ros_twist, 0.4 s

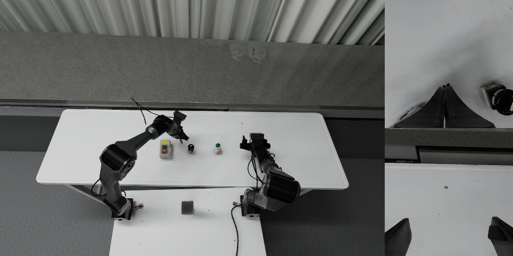R 307 -336 101, 88 -3 -47, -3 -100 0, 69. L 338 32 102, 30 -22 -93, -57 -82 1, 0. Camera -170 -17 1029, 51 -2 -86, -3 -100 0

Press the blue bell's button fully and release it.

right_twist: {linear: {x: 0.000, y: 0.000, z: 0.000}, angular: {x: 0.00, y: 0.00, z: 0.00}}
right_gripper: {position: 0.070}
left_twist: {linear: {x: 0.038, y: 0.114, z: -0.018}, angular: {x: 0.03, y: 0.03, z: 0.24}}
left_gripper: {position: 0.000}
